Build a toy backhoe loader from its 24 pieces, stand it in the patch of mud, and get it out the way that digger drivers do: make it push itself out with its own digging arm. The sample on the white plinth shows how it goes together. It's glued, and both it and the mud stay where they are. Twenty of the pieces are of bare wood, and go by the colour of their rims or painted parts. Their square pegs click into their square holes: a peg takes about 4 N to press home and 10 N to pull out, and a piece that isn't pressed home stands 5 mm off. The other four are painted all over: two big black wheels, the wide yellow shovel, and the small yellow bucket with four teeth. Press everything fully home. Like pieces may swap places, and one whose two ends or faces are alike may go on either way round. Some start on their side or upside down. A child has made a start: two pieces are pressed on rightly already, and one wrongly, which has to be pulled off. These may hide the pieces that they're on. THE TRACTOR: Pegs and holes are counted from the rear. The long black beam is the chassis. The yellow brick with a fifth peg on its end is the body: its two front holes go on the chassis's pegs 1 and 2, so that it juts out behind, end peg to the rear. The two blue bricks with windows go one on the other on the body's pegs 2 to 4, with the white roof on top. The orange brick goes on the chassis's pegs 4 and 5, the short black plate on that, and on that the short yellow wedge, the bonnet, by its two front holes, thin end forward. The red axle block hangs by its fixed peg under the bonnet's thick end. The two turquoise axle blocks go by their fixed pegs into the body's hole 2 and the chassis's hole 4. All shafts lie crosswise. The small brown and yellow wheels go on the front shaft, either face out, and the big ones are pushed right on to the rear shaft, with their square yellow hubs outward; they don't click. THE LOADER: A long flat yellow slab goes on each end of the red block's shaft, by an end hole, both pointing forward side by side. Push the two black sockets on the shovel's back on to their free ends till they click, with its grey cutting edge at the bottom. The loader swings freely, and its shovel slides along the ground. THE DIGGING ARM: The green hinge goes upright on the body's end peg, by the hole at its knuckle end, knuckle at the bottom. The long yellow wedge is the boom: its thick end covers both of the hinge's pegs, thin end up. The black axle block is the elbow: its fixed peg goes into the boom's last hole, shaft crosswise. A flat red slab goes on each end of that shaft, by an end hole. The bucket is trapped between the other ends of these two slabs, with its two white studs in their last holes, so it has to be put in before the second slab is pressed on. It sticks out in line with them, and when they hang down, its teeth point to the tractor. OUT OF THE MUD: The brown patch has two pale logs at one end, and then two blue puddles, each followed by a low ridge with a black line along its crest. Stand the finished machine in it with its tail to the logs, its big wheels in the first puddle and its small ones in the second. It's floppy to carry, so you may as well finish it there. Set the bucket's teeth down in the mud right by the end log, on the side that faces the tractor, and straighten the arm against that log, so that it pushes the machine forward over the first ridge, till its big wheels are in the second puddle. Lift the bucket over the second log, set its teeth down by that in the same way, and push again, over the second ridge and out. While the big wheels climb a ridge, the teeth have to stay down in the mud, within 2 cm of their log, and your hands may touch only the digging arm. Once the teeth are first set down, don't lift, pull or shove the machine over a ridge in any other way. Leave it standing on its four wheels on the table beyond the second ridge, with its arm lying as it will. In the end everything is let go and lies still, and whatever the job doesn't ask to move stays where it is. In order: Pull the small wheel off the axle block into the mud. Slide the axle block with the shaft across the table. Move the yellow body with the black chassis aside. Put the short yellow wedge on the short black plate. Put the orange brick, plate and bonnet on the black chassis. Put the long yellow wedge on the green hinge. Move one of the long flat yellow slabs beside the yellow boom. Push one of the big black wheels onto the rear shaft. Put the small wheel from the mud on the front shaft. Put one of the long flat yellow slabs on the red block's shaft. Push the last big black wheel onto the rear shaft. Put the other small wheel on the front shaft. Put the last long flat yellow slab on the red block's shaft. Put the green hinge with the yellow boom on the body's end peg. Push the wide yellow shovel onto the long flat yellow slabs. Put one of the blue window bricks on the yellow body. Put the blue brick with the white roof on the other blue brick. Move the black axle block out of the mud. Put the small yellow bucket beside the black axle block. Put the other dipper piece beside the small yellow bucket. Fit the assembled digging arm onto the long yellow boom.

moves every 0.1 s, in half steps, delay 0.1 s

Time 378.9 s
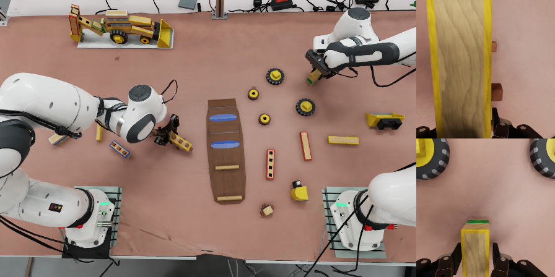C572 R621758408499600498442501582044e648621318 L456755332512599493551500586044e393601286

R496426496496498508500 L490428500
R498412492496496506500 L490448498
R500406488496496506500 L494470496
R498422486496496506500 L496474494
